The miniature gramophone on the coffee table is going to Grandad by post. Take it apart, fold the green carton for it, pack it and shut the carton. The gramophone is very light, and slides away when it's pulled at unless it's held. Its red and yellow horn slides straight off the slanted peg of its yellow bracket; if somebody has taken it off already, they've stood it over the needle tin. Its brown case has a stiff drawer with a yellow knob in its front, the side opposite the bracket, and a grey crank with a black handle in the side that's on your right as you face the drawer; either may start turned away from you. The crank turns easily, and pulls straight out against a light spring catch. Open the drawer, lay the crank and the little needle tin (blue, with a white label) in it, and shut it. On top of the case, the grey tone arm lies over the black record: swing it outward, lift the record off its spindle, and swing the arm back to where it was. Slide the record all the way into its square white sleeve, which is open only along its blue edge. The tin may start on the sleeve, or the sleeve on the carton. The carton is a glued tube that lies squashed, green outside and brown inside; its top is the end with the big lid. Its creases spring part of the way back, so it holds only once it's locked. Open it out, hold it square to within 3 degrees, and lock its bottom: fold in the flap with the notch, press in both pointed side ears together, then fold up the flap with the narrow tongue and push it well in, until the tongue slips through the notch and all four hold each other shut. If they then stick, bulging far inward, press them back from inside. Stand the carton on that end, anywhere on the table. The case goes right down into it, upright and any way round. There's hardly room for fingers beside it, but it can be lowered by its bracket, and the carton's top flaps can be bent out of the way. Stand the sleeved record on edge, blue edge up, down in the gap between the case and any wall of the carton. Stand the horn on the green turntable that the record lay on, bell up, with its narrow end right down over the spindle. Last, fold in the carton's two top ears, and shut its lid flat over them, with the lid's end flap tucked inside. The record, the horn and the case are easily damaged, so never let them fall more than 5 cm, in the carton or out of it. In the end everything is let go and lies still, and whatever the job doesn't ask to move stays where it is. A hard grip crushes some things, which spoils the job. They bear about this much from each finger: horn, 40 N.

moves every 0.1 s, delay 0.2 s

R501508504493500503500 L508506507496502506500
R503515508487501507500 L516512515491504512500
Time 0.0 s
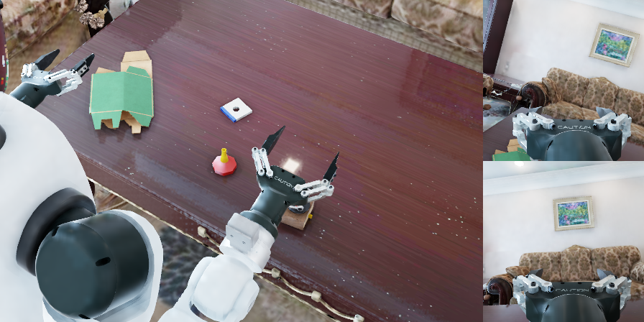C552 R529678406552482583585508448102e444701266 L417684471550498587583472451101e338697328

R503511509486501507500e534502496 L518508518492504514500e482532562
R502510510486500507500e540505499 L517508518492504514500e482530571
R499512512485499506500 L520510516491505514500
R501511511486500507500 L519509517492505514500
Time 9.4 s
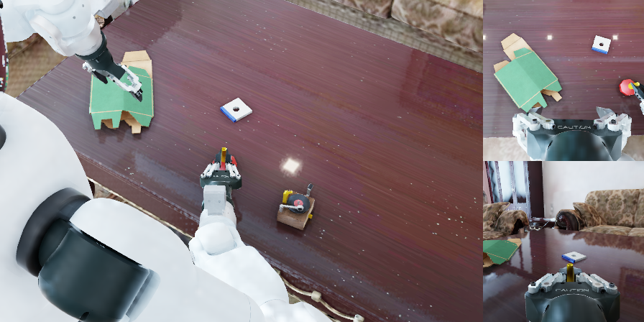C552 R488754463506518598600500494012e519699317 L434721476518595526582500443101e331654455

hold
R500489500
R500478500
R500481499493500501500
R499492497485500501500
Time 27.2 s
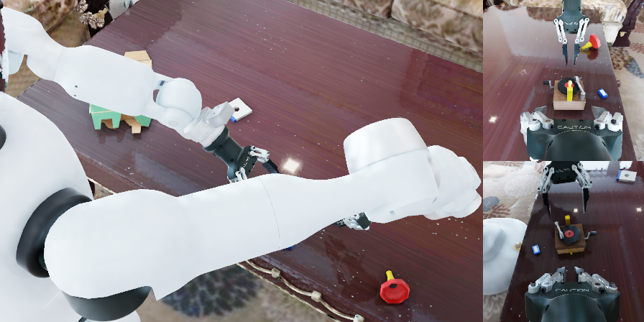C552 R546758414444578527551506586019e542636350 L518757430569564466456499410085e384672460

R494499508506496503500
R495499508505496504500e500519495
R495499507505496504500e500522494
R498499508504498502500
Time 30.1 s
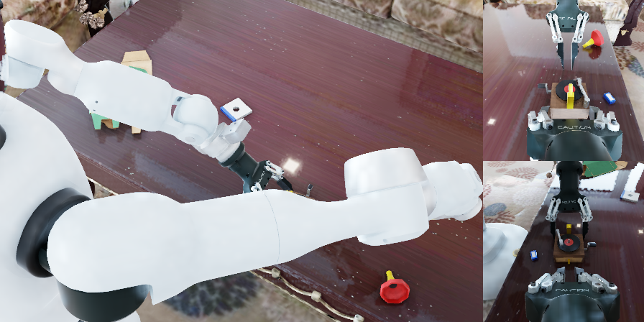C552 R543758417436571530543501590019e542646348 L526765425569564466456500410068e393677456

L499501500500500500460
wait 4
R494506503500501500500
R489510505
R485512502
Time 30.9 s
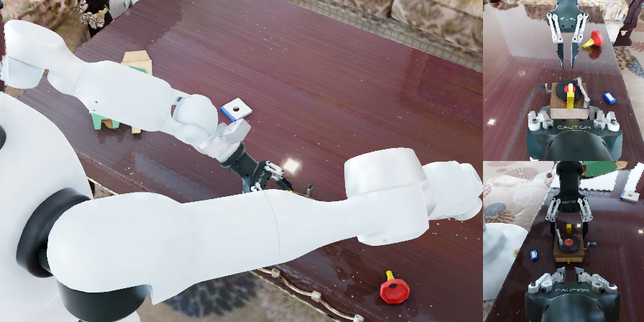C552 R543758418437571531544500590019e542646348 L526765425569564466456500410068e393677456

R489511500e501510494
R492508499e501510491
R494505502
R495506502
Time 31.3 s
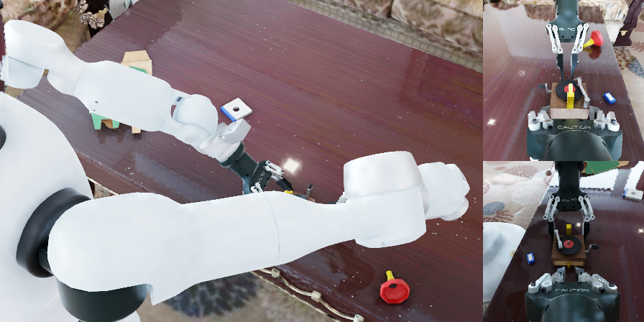C552 R539762419437571530544500590019e542647348 L526765425569564466456500410068e393677456

R494507501
R495506501
R495506500e500509494
R496505499e501510492
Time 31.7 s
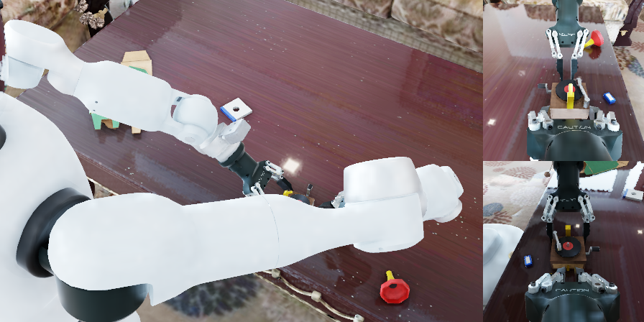C552 R537763421437571531544500590019e542649347 L526765425569564466456500410068e393677456

R498501500501501501482
R499501500500501501482
R499501499500500501491
hold
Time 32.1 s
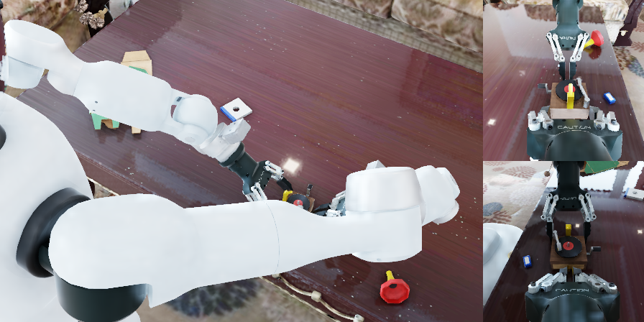C552 R536765421437571531544500590008e542652346 L526765425569564466456500410068e393677456

hold
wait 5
R509501496
R516501492
R520501491
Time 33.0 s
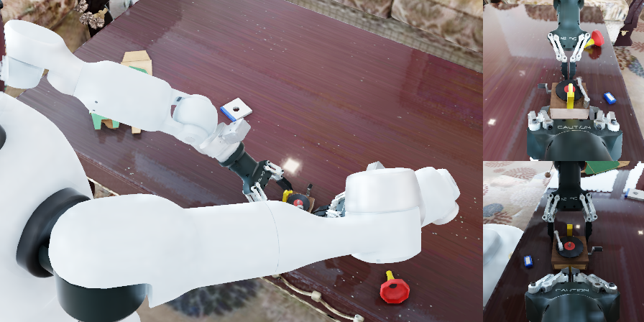C552 R535765421436570531544500590005e542652345 L526765425569564466456500410068e393677456

R514501494
R511501495e500508493
R511501495e500509493
R512500495
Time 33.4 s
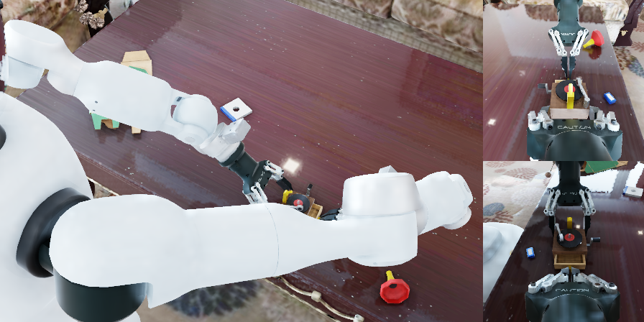C552 R540765418436570531544500590005e541655345 L526765425569564466456500410068e393677456

R511501495
R510501496
R509501496
R509501496
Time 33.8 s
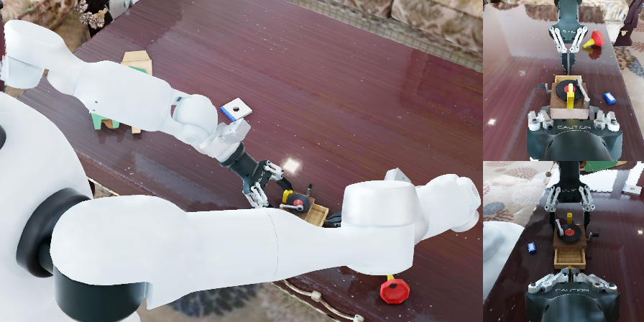C552 R544765416436570531544500590005e541658344 L526765425569564466456500410068e393677456

R507501497
R504501498500501499514
R503501499500501499512e501502495
R501500498499500500509e500503496
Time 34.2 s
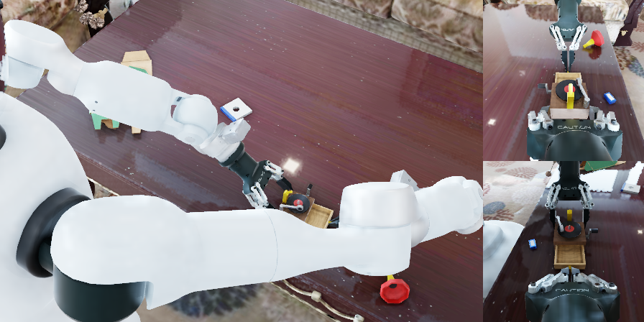C552 R546765416436570531544500590006e541659345 L526765425569564466456500410068e393677456

R499499499
R500500498
R500500498
hold
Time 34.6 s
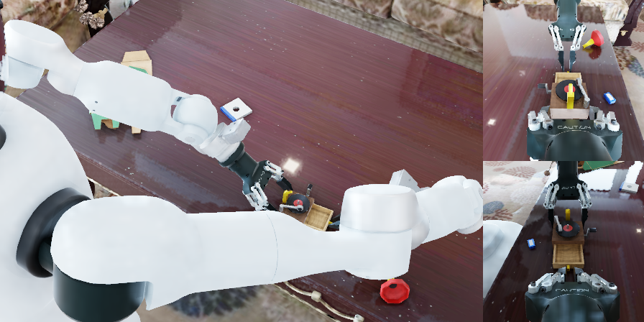C552 R547765416436571531545500590016e541659344 L526765425569564466456500410068e393677456

hold
hold
hold
hold
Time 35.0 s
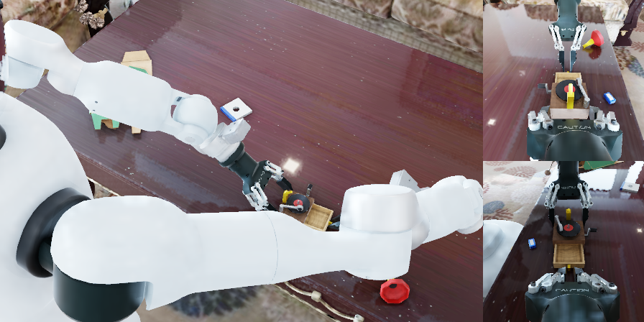C552 R547765415436571531544500590016e541659344 L526765425569564466456500410068e393677456

R505495497
R511489494
R504481494504495496509
R492476494508489491509
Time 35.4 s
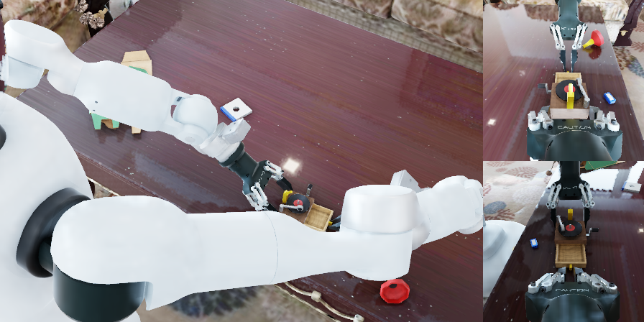C552 R547764414436571530544502590016e541658342 L526765425569564466456500410068e393677456

R480472493508485491506
R475472493508484492500e508474467
R478473496508485492500e505483467
R479474500509486493500
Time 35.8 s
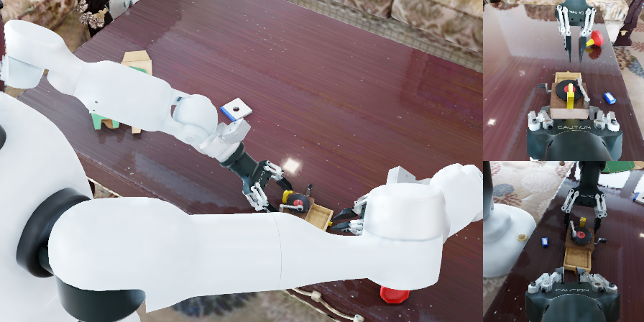C552 R546756410441576527529489595024e545646333 L526765425569564466456500410068e393677456

R481477503509485492500
R484480502509485492500
R487483504509485492500
R489486505508485491500e500500486
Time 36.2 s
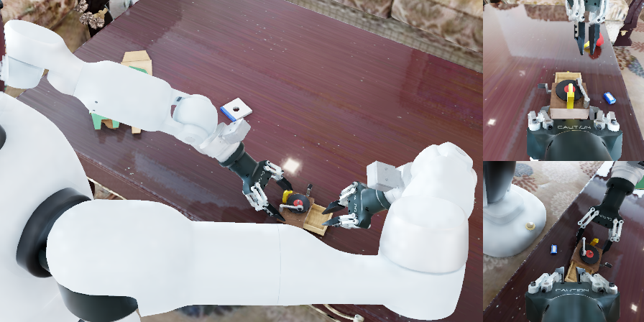C552 R539747408446581523506476597024e546640322 L526765425569564466456500410068e393677456

R490488507508486491500e499503488
R490490508509486492500
R491493508508485492500
R492493510508486491500
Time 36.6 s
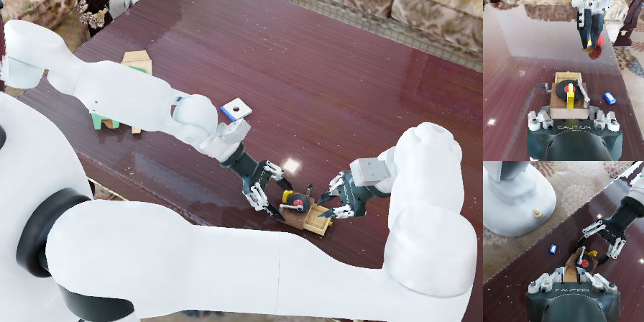C552 R537743410454586522481466592024e546639317 L526765425569564466456500410068e393677456

R494494513508486491500
R494495512508485492500
R495498515508485492500
R498500514507484492500
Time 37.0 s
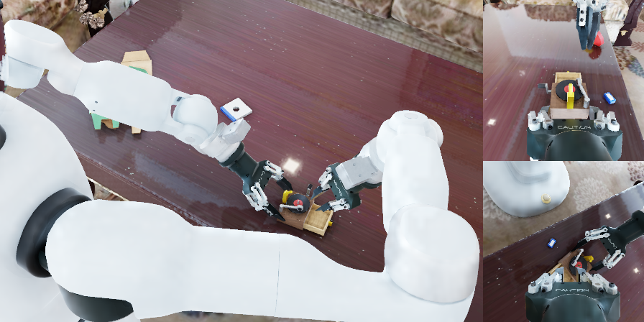C552 R535741414462589523458461582024e546636318 L526765425569564466456500410068e393677456

R504504515506484490500e497471530
R508507516506486489500
R504509520506488492500
R502508519505490494500
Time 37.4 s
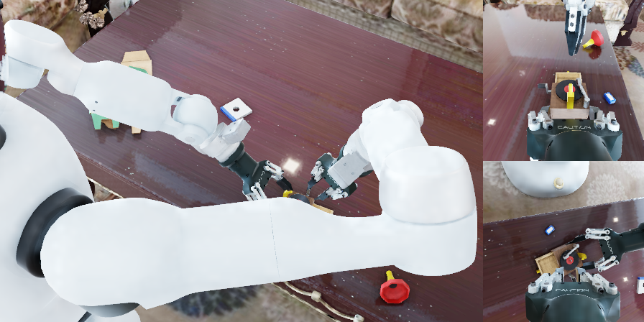C552 R535742421469592525436460565024e545624328 L526765425569564466456500410068e393677456

R503507516505492495500
R502504508503496497500e497491514
R501504507502497498500e496488516
R504503507502495496500
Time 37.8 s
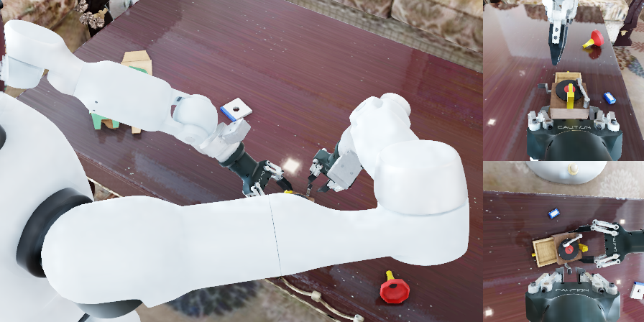C552 R536746427473592528424462553024e545626332 L526765425569564466456500410068e393677456

R504503507502496497500
R503503507502496498500
R502504507502496497500e496491515
R501503508502497497500e495488518
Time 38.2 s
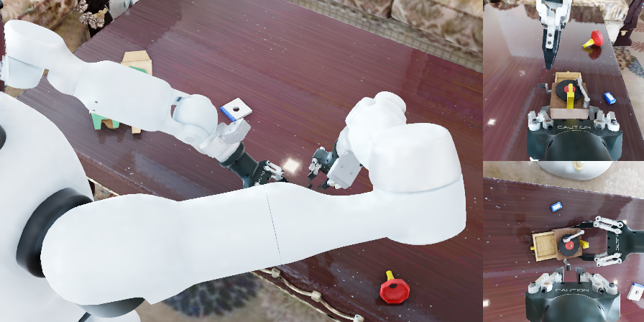C552 R537747430475592529420464547024e544623337 L526765425569564466456500410068e393677456

R503502505501496497500
R503501502
R502500501
hold
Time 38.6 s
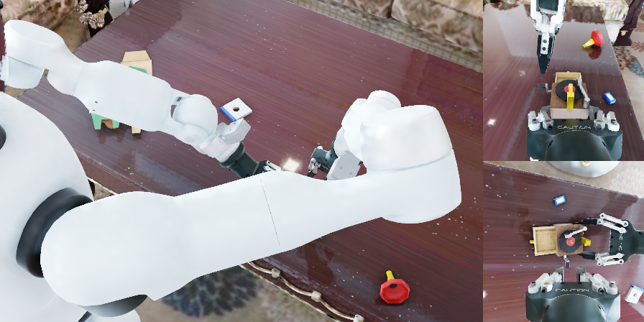C552 R538748432477592530416465542024e543621341 L526765425569564466456500410068e393677456

hold
R499507502
R497513503
R496514502
R498511503e496498515
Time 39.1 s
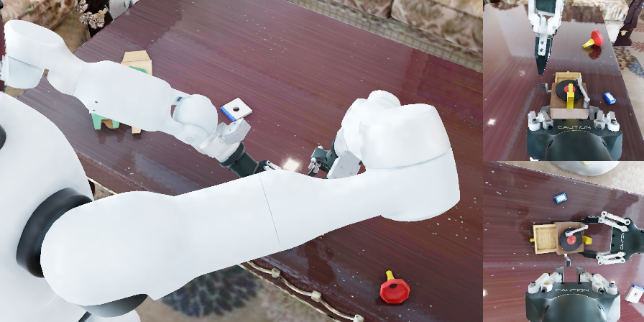C552 R538750433477593531416466542024e543621343 L526765425569564466456500410068e393677456

R499506503e495494515
R501505501
R501505503
R499506503
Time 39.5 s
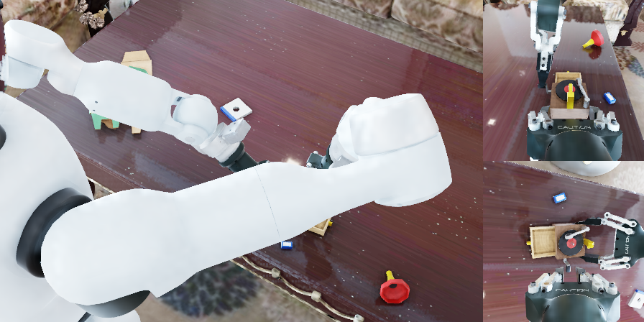C552 R536754434477593530416466542024e542622348 L526765425569564466456500410068e393677456

R498507502e496498512
R498505502e495496513
R501502501500499499495
R502500501500500500495
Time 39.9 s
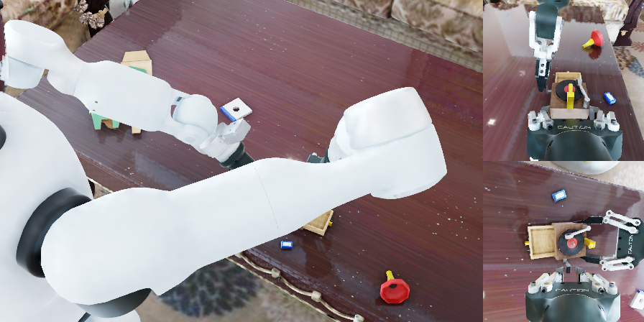C552 R535757435477592530416465542024e541622350 L526765425569564466456500410068e393677456

R502499501500500500495
R501499500500500500495
R500500500500500500495
R500500500500500500495
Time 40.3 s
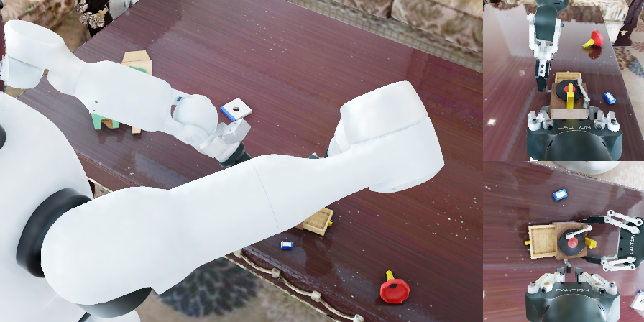C552 R536757435477592530416466542019e540622352 L526765425569564466456500410068e393677456

R500500500500500500495
R500500500500500500495
R500500500500500500495
R500499501500500500495
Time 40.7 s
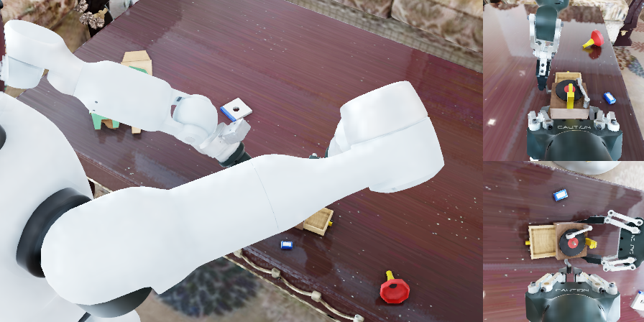C552 R536757435477593530416466542012e540622352 L526765425569564466456500410068e393677456

R500499501500500500495
R500499501500500500495
R500499501500500500495
R500499501500500500508
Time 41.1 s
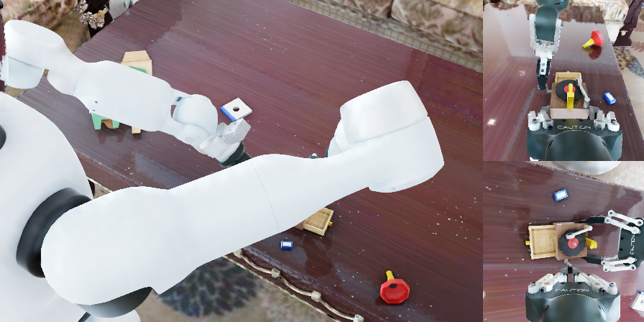C552 R536757435477593530416466542009e540621352 L526765425569564466456500410068e393677456

hold
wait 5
R504501498
R509502496
R511505495
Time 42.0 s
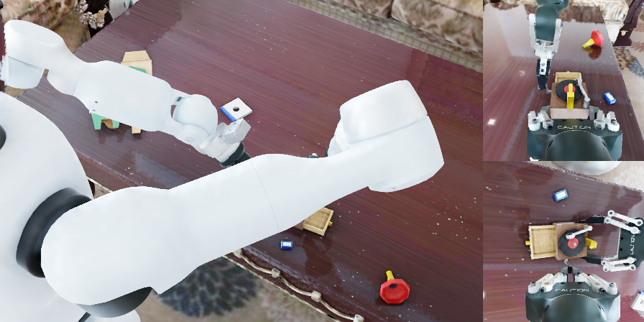C552 R536757435477593530416466542009e540621352 L526765425569564466456500410068e393677456

R511507495
R512508494e497499506
R512510494e497498508
R513512493499500497500
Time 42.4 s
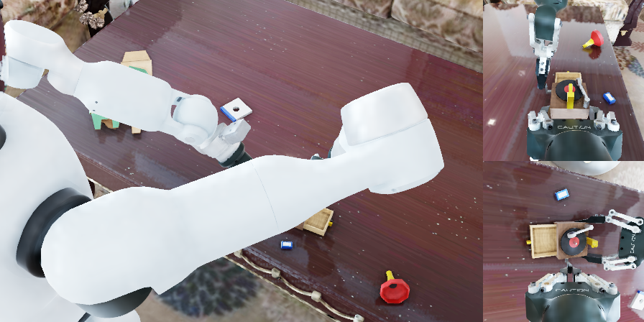C552 R536757435475592531416463541010e540622352 L526765425569564466456500410068e393677456

R513514493499501497500
R512513492499501497500
R507511491
R505509492e498500505
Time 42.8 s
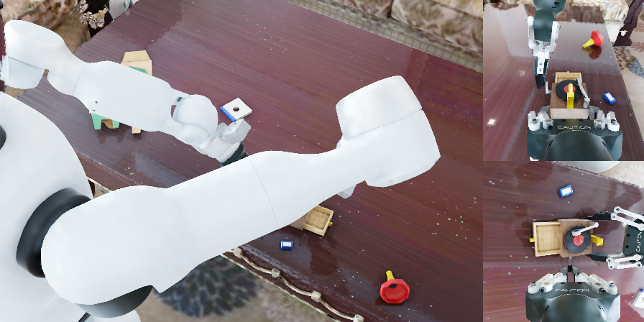C552 R539759435476592532416464541010e539622354 L526765425569564466456500410068e393677456

R504508492e498500505
R504507492
R503506492
R502505493
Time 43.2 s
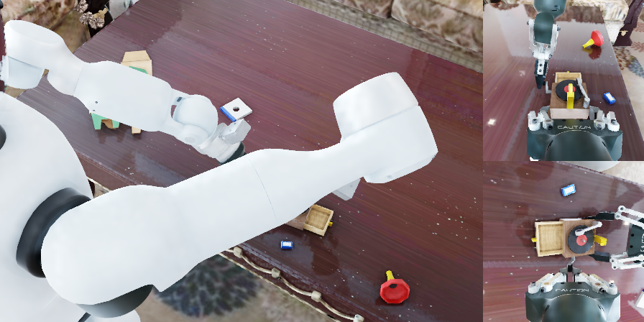C552 R539760435477592532416465541010e539622355 L526765425569564466456500410068e393677456

R501504494
R499502498
R499501498
R499501498
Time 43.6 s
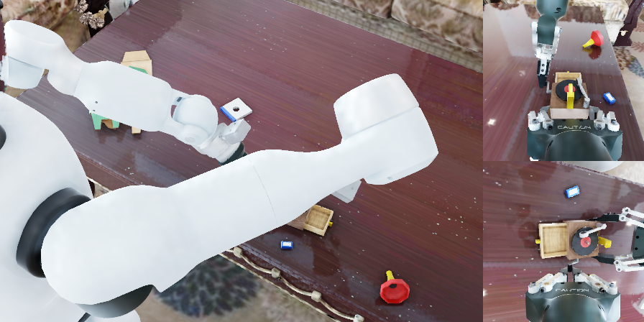C552 R540761434478592531416466541009e539622355 L526765425569564466456500410068e393677456

R499501498
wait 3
R502501505499500500490
R505501510
R506500513
R506499511
